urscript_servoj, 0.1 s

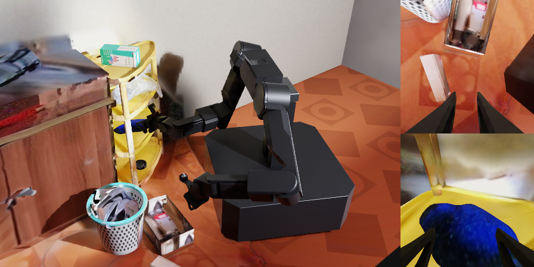R joints -17 7 26 -81 -8 -69 19, 610 -298 345, 69 -69 -22, -71 -71 -1, 78. L joints 10 -62 -30 100 52 -31 -57, 441 329 320, 19 -27 -94, -82 -58 0, 27. Torso joints 319. Base. Camera 612 1583 1538, -13 -82 -56, -99 16 0
servoj([-0.2891, 0.1282, 0.4506, -1.4055, -0.1449, -1.2016, 0.3278]) # right
rq_move(56) # right
servoj([0.1768, -1.0881, -0.5217, 1.7490, 0.9141, -0.5403, -0.9964]) # left
rq_move(187) # left
set_torso([0.319])
set_base([0.000, 0.000, 0.0000])

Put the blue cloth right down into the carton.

servoj([-0.3034, 0.1303, 0.4455, -1.3864, -0.1598, -1.1947, 0.4054]) # right
rq_move(57) # right
rq_move(184) # left
set_base([0.000, 0.000, -0.0001])
